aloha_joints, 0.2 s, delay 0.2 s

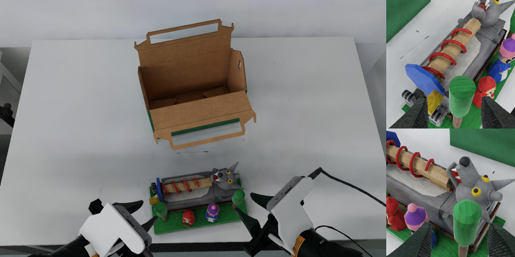R joints 70 45 -20 -55 28 69, 151 -104 157, 60 59 -55, 68 -73 -5, 44. L joints -85 40 -22 54 38 -71, 133 103 167, 57 -58 -58, -70 -71 2, 42. Camera 4 -3 850, 42 1 -91, 0 -100 -1
[-1.479, 0.691, -0.380, 0.937, 0.659, -1.243, 0.45, 1.228, 0.786, -0.346, -0.953, 0.482, 1.209, 0.47]

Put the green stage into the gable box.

[-1.484, 0.731, -0.385, 0.936, 0.650, -1.251, 0.45, 1.246, 0.785, -0.339, -1.015, 0.514, 1.230, 0.48]
